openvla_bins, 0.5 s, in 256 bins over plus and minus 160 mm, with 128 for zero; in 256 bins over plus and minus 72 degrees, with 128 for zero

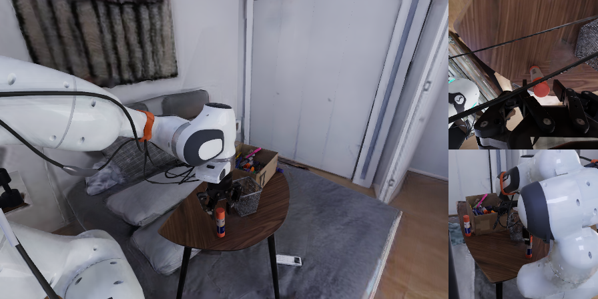R -12 202 691, 0 90 44, 91 -18 37, 52. Camera 581, -1 -89 -45

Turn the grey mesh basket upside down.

147 95 114 145 125 135 254
